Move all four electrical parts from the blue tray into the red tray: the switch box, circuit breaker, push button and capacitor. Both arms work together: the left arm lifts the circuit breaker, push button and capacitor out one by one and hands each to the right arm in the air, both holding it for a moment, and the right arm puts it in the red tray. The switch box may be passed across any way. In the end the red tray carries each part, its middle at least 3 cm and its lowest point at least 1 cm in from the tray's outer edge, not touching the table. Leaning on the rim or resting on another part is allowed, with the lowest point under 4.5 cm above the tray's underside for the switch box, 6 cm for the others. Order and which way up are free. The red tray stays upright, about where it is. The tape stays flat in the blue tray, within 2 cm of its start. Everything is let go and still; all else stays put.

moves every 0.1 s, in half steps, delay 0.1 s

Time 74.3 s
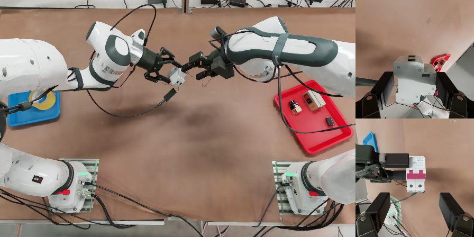C572 R501690359429571501571571499072e616590278 L488702366570571499559442556067e385591284

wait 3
R494510496
R486520492
R470534493
R458546495
R450552499
R446554503
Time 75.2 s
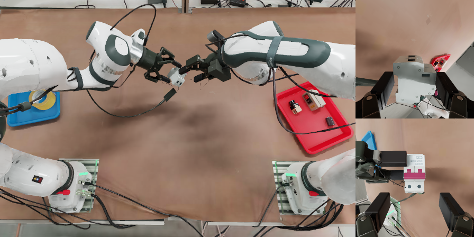C572 R498694358430571501571570498072e614591280 L488702366570571499559442556067e385591284

R450548505
R456540505
R466526505
R474514503
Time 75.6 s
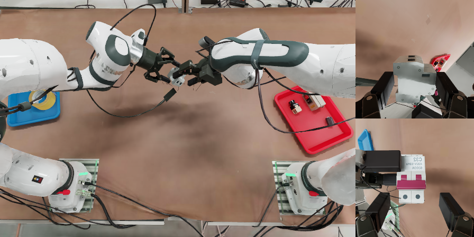C572 R492702358430571501571570498072e609593286 L488702366570571499559442556067e385591284

R484504504
R490498502
R494496500
R494496500
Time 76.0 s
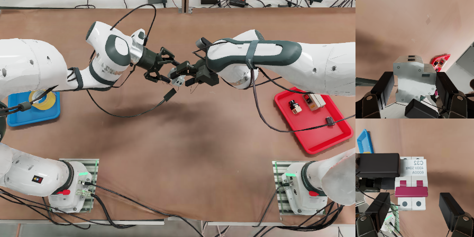C572 R490703358430571501571570498072e607595288 L488702366570571499559442556067e385591284

R496496498
R496498498
hold
hold
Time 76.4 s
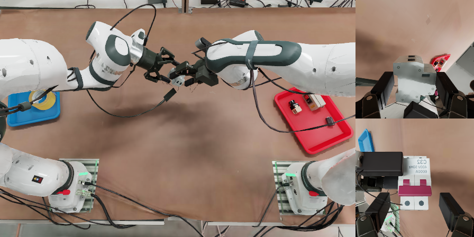C572 R489703358430571501571570499072e607595288 L488702366570571499559442556067e385591284

R502500504
R504500504
R504500502
R502500500
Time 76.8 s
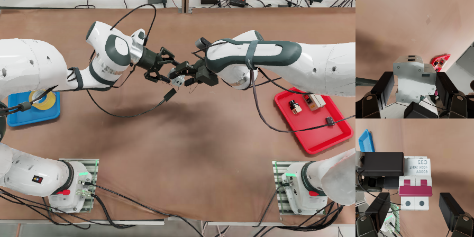C572 R489703358429571501571571499072e607595288 L488702366570571499559442556067e385591284

hold
hold
hold
hold
R500502498498500500460
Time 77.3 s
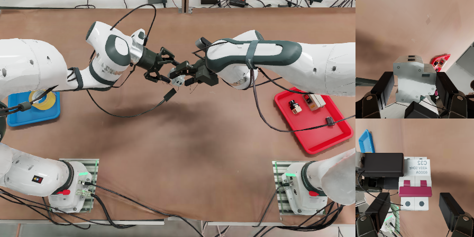C572 R489703358429571501571571499072e607595288 L488702366570571499559442556067e385591284

R500502498498500500460
R500502498498500500460
R500500500498500500460
R500498500498500500460
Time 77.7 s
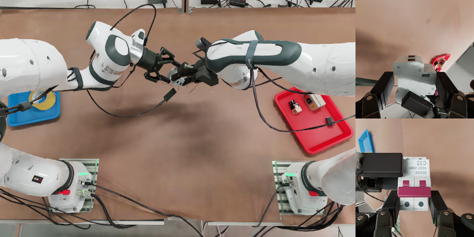C572 R489703358429571501571571499040e607595288 L488702366570571499559442556067e385591284

R500498500498500500463
R500498500498500500463
R500498500498500500463
hold
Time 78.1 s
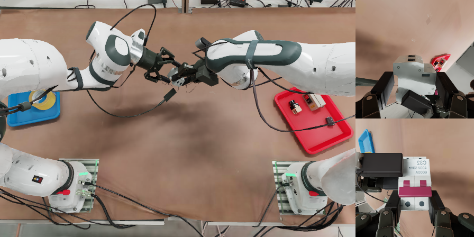C572 R489703358429571501571571499038e607595288 L488702366570571499559442556067e385591284

hold
hold
hold
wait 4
L498500500500498500516
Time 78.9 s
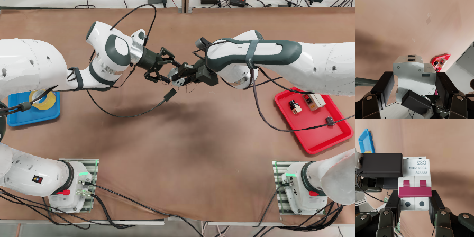C572 R489703358429571500571571499038e608595288 L488702366570571499559442556067e385591284

L498498500500498500516
L496498500500498500516
L496498500500498500512
L482488498
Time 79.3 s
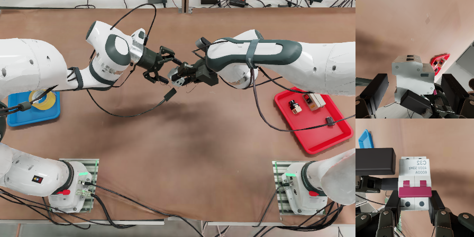C572 R489703358429571500571571497038e608595288 L489701367571571499559442556083e385591284

L470480497
R502502498 L440452497
R504502498 L414430492
R528506495494504494490 L390414488
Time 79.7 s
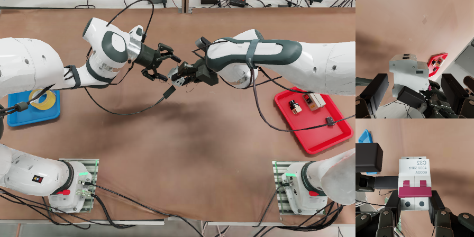C572 R489703358429571500571571497038e608595288 L485696369572570499558440555083e383590280

R552510489486510490490 L376406481
R598518480472522479490 L381410474496498506500
R637520469463530473490 L387418472496498506500
R675518458455540465490 L413444472496498506500
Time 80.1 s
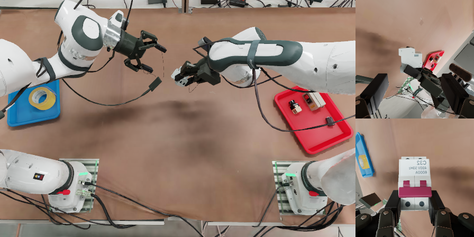C572 R495706359434575498574566487038e609594288 L472682369572570499559440555083e378588270

R695514448451546463490 L436466477496496504500
R707512442453550459490 L462492479496496504500
R709512440455554457490 L478508482496496504500
R707514438459556455490 L486516484496498504500
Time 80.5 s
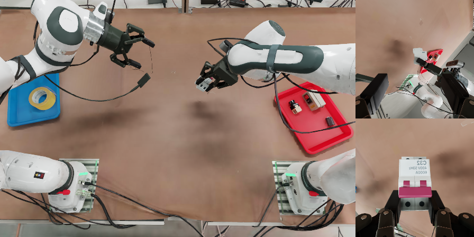C572 R520710355449585491579542456038e616590281 L463673368572570499559440555083e375587262

R703516438461558455490 L486516486496498504500
R699518440465558455490 L488514488496498504500
R695518440467560453490 L488514488
R693520442473560451490 L490510490
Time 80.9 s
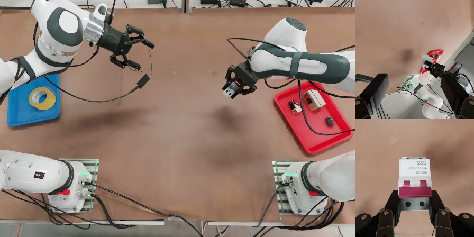C572 R549714349468593483569511428038e624588272 L463674367571570499559441555083e375587262

R691520442475562451490 L492506492
R689520442481562450490 L494500496
R689518440483562450490 L496498498
R687518440487562448490
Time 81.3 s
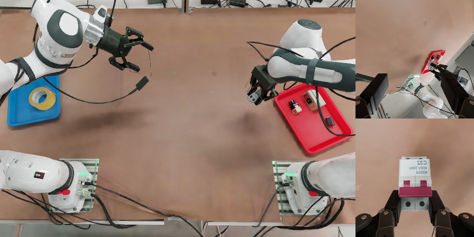C572 R578719343488596477543484411038e627587266 L462676366570571499559442556083e375587261

R685518438491562448490
R685520438495560446490
R683522438499560444490
R681522436503558442490
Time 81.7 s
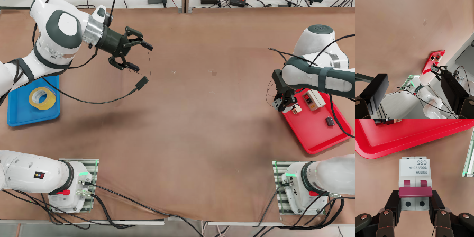C572 R606723337507596471506471404038e628587261 L462675366570571499559442556083e375587260

R679522436505558442490
R679522434509556442490
R679522434511556440490
R669520435515552442490
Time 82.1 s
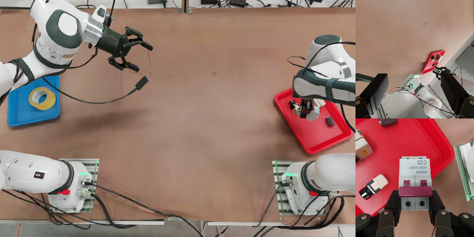C572 R634727330527591467468476408038e627587260 L461675366570571499559442556083e375587260

R657520441517546446490
R617518452517534458490
R583516462513524470490
R543512475508512484490
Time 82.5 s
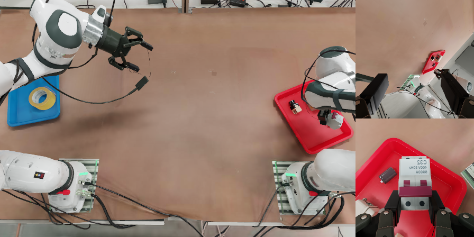C572 R659729322543583464441496419038e626587261 L462675366570571499559442556083e375587260

R516508484506504492490
R502508490
R498508490
R498508488
